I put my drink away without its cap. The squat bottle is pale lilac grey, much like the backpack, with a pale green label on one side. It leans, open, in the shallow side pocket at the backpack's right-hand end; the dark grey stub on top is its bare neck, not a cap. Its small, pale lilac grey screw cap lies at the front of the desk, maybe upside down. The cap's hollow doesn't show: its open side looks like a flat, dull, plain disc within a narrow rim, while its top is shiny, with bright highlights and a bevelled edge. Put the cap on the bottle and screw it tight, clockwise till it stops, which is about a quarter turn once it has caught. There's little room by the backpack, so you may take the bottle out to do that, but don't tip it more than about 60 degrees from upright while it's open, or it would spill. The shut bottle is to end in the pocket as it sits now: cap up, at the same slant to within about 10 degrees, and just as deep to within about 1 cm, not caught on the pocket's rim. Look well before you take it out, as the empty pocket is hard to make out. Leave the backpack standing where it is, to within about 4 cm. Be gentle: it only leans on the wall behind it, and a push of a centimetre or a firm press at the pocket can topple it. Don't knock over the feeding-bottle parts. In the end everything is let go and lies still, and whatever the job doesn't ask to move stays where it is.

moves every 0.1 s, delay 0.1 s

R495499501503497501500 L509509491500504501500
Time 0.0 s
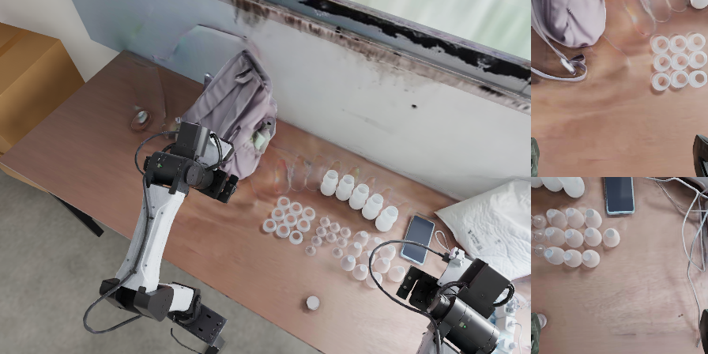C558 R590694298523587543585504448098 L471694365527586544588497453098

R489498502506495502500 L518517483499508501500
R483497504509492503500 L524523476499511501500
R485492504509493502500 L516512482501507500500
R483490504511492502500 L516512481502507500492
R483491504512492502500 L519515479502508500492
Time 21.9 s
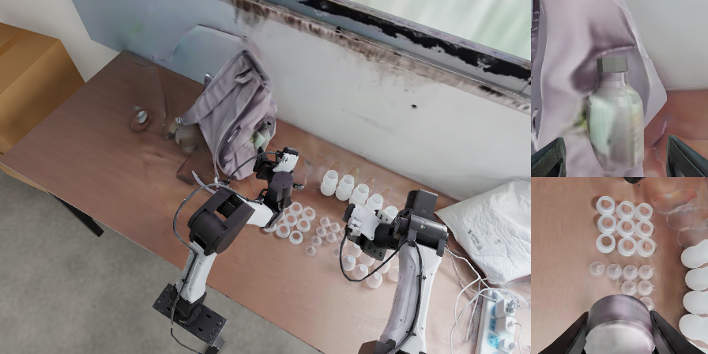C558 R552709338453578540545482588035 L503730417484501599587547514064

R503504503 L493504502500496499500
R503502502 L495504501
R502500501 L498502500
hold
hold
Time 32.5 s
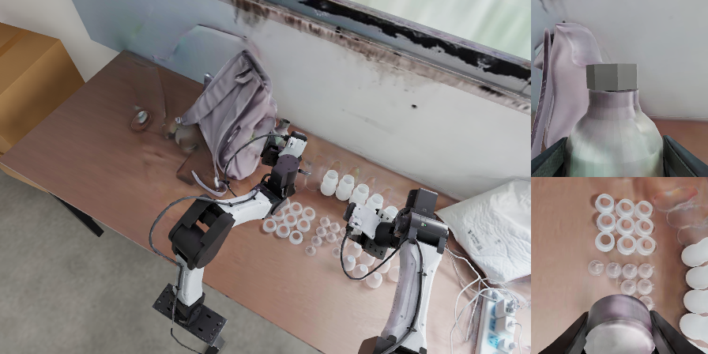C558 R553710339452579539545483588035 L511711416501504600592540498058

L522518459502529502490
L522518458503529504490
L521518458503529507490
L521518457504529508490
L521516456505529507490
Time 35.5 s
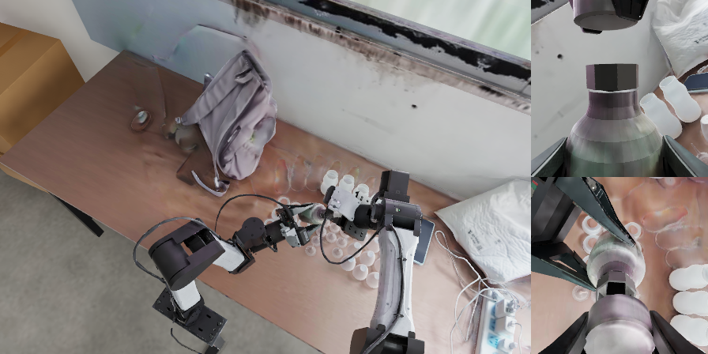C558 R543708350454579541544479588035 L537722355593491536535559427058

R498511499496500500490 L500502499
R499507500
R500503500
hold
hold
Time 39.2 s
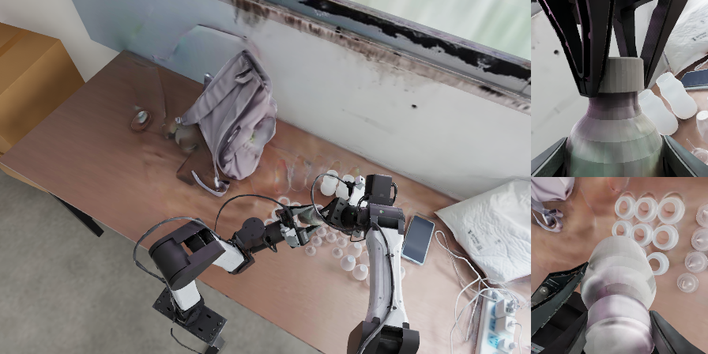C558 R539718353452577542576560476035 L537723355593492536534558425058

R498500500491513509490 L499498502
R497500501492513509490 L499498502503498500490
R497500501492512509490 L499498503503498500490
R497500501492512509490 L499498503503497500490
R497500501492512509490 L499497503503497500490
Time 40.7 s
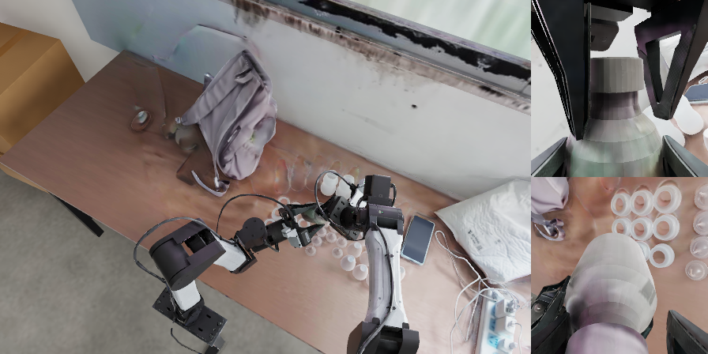C558 R539718353452577541567563461057 L538719354593487534534560428058

L493514504496497504490
R505490496502498499500 L494510502497498502490
R510482492502498499500 L494509501497498502490
R519480490504497498500 L490505515495493501490
R528478491507498498500 L486501530492487499490
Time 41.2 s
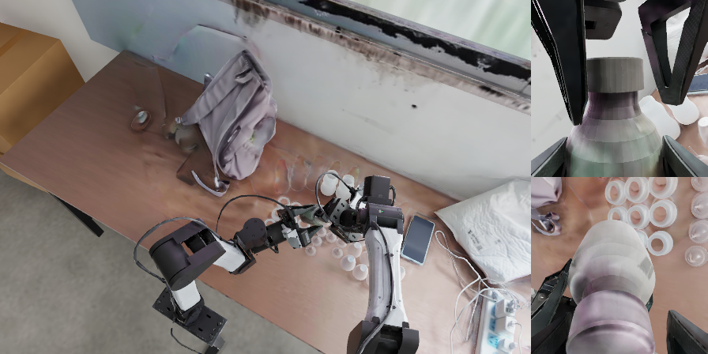C558 R538718350450578537566562457057 L538722354593491536534559427058

R528482491507498497500 L485496533493486497490
R531486488507498497500 L484491539492483495490
R535487486508497496500 L484487544492481494490
R530487486508497497500 L488484539493484493490
R518487490508496497500 L487480541494483492490
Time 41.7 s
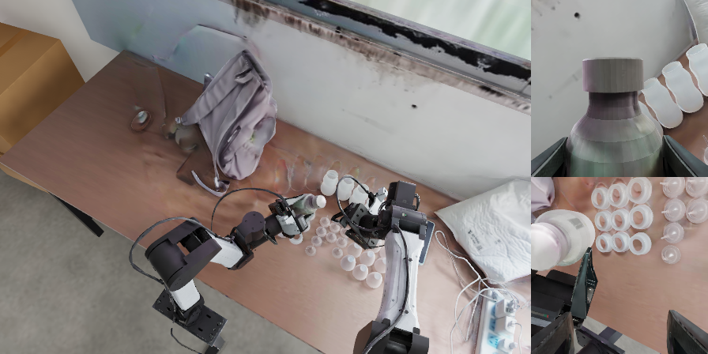C558 R550718346450578538564562456058 L531725366585498553546553429058

R506487494507496497500 L486481543493483492490
R501487495506496497500 L488481538494485492490
R502488494505497497500 L487480540494483492490
R502488494505498498500 L486481542493482492490
R502488495505498498500 L487480539495484492490
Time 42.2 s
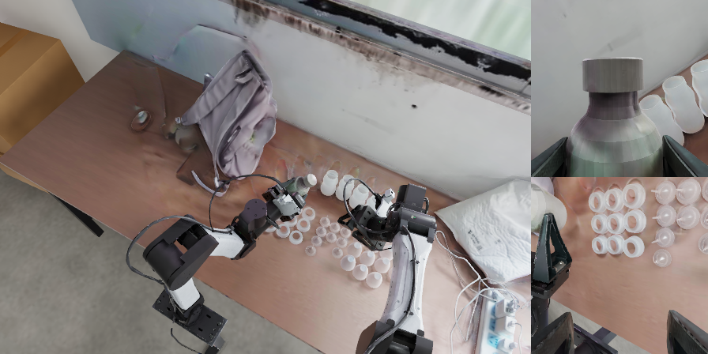C558 R553718345450578539566563458058 L527724379573502568560545434058

R502489495504499498500 L485479541495483491490
R502493496 L485482543494482492490
R501497498 L488485538494484493490
L487486541494483493490
L486491544493482493490
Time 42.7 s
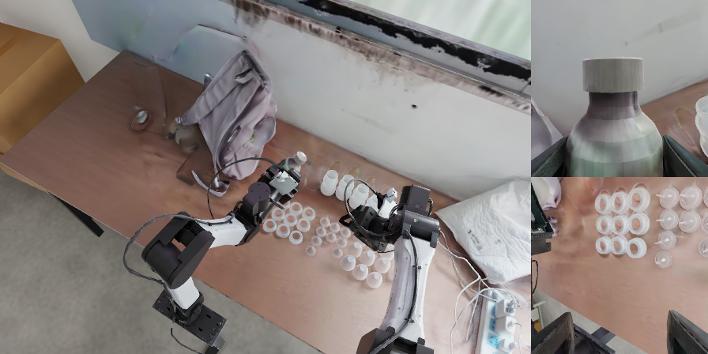C558 R553714344451577541568564463058 L520720395555507583576537447058

L487494540494484494490
L485495542493482494490
L485496544492481494490
L487494540495483494490
L485496541498481495490
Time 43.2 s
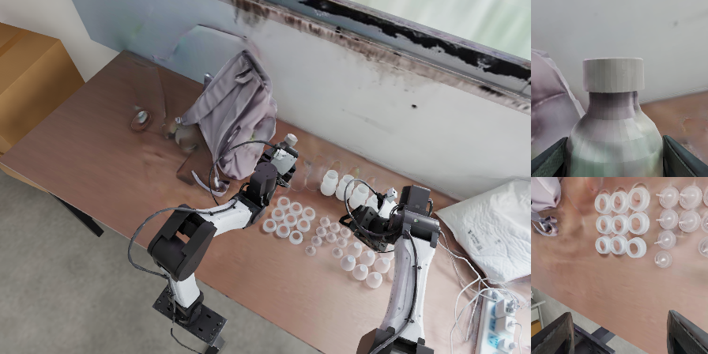C558 R553714344451577541568564463058 L514718409536515592587530461058

L484502543500478499490
L488505535500483500490
L485510533503481503490
L484511533505480505490
L488508527505484504490
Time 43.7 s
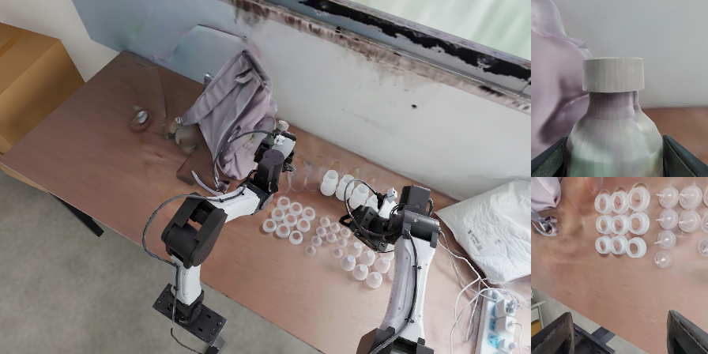C558 R553714344451577541568564463058 L509719422515514598593531482058

L487510525505484507490
L487508524506484507490
L488508525506485507490
L489510518503488507490
L490509516502490506490
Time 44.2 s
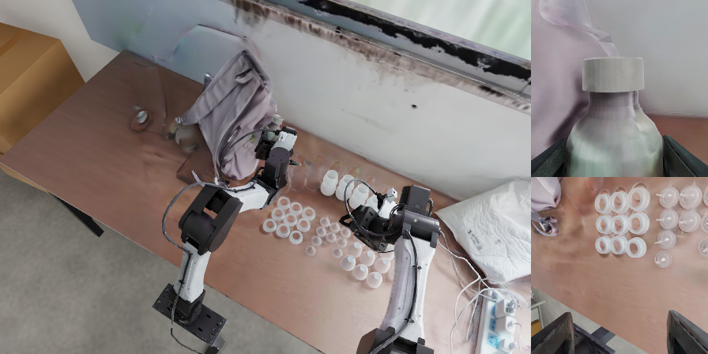C558 R553714344451577541568564463058 L506723429496507600592538501058

L491506516502492504490
L493505516502493503490
L493506515502493503490
L496506512502495503490
L496507512501496503490
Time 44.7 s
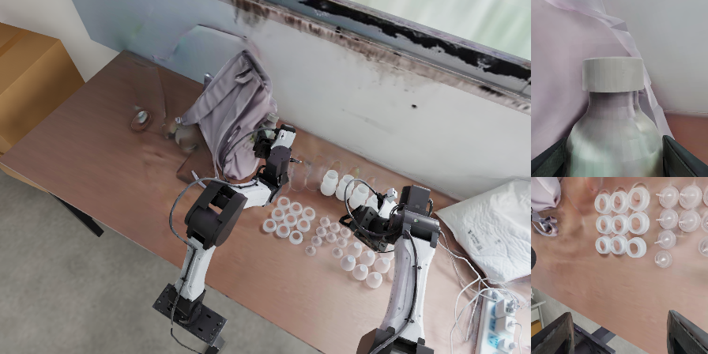C558 R553714344451577541567564462058 L502724433487504599590542510058

L495507513501496503490
L494507514502495502490
L496506511501496502490
L498507509500498502490
L500505508
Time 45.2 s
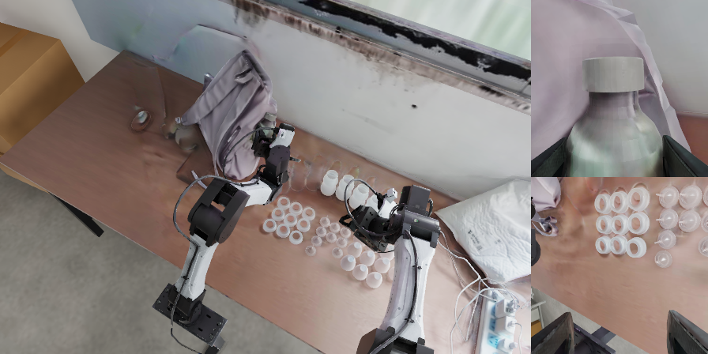C558 R553714344451577541567564462058 L501725435483501598588544515058

L500505508
L500505508
L500505508
L500505506
L501503503
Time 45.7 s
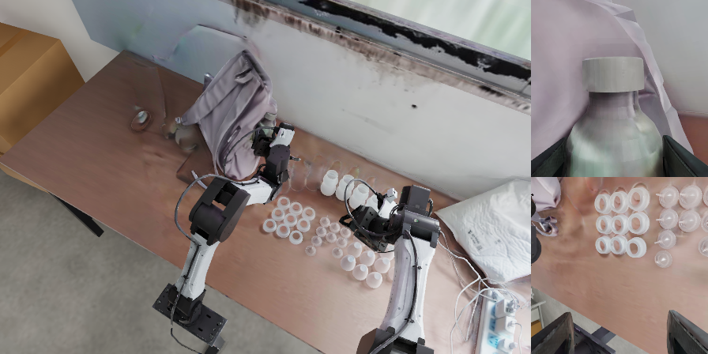C558 R553714344451577541567564462058 L500725436482501598588545516058

L502501501
L502499501
hold
hold
hold
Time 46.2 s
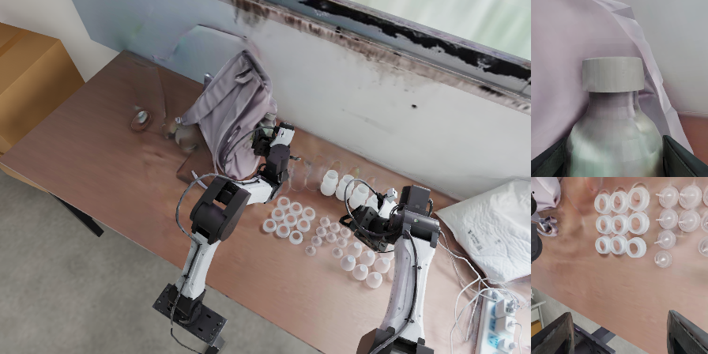C558 R553714344451577541567563462058 L500726437482501598588545516058

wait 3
L499503498
L498507496
L496511495
L495518493497501500490
L494523492496501501490
L494524491496501501490
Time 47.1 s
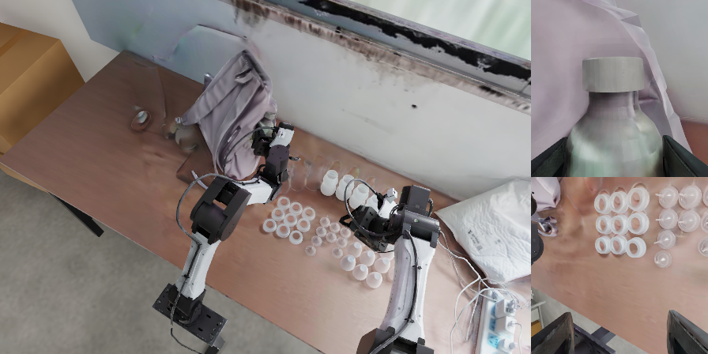C558 R553714344451577541567563462058 L500725436482499598589543517058

L495519493497501501490
L495518494496501501490
L495519494496502500490
L495519493497502500490
L494518493497502500490
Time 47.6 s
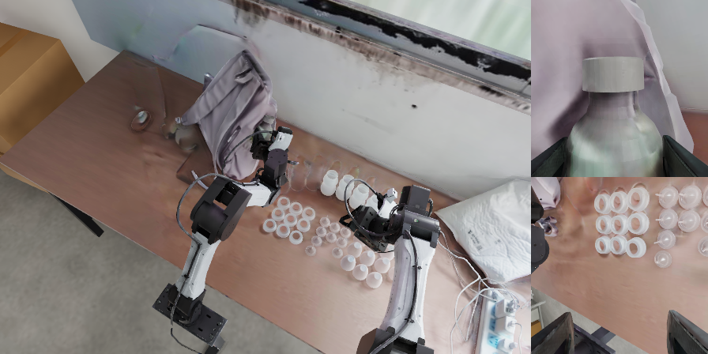C558 R553714344451577541567563462058 L499728435482500598588544516058

L495516495497501500490
L496515495497501500490
L496513496
L496513496497501500490
L496514496497501501490
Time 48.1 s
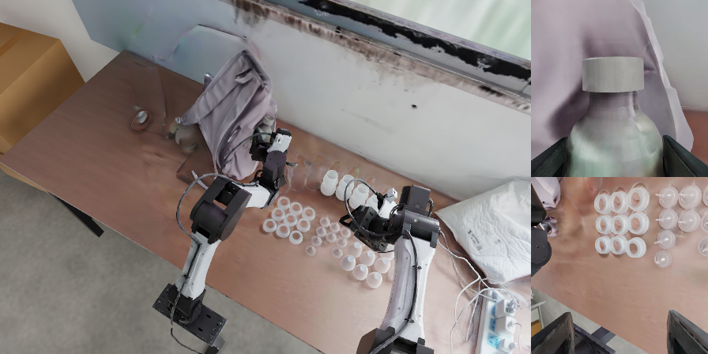C558 R553714344451577541567563462058 L499729435483500599589543515058

L496514496497500501490
L497510497
L499505498
L499503499
hold
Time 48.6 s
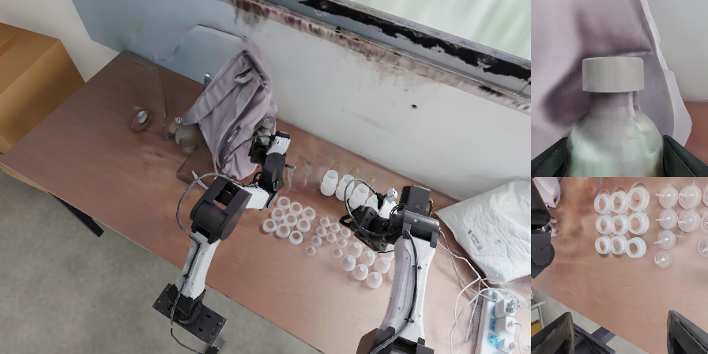C558 R553714344451577541567563462058 L498732434483502599589544514058

hold
hold
hold
L500500500500500500514
L500500499500500500508
L500500499500500500506
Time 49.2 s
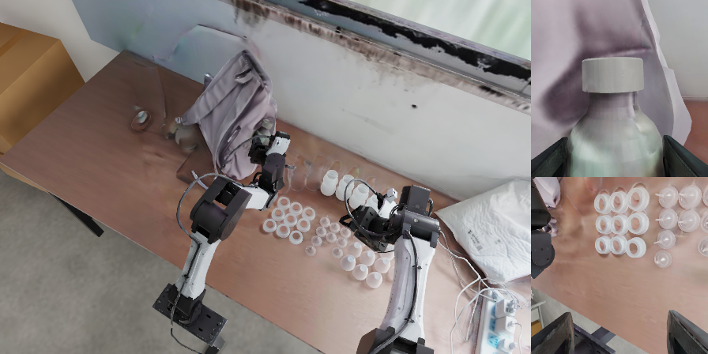C558 R553714344451577541567563462058 L498732434484502599589544514063

hold
hold
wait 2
L501501494
L502501489
L504497482
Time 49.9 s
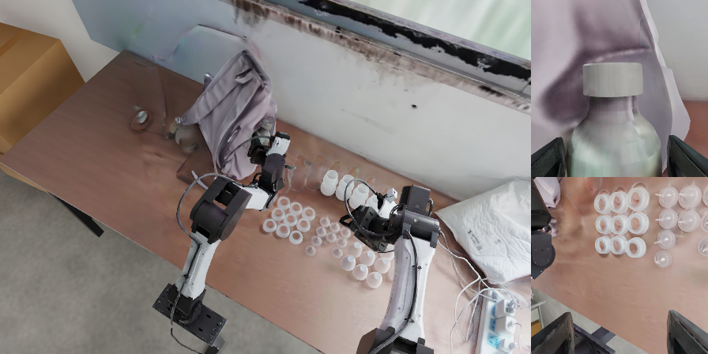C558 R553714344451577541567563462058 L498733433484502599589544513065

L505489478
L505484478
L505479480503499498500
L506478482503500497500
L506479484503500497500
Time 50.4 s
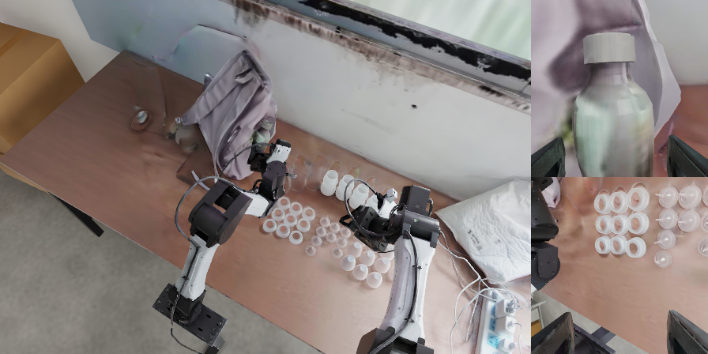C558 R553714344451577541567563462058 L498735427484505599588547512065

L506480486503500497500
L506482487503500498500
L506484487502500498500
L506484487
L506484489502500498500
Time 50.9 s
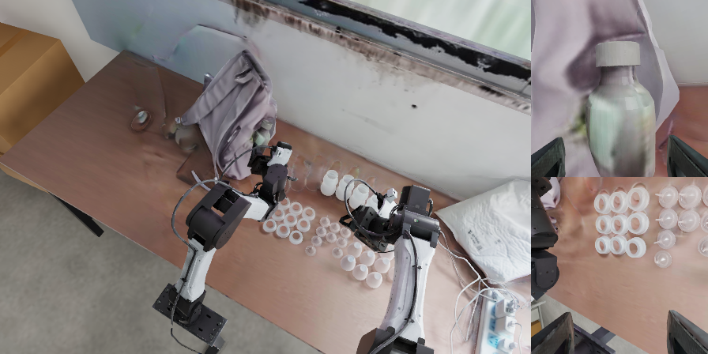C558 R553714344451577541567563462058 L499732423483504599588546513065

L505485491502500498500
L505488493
L504489494
L505489494
L505489495
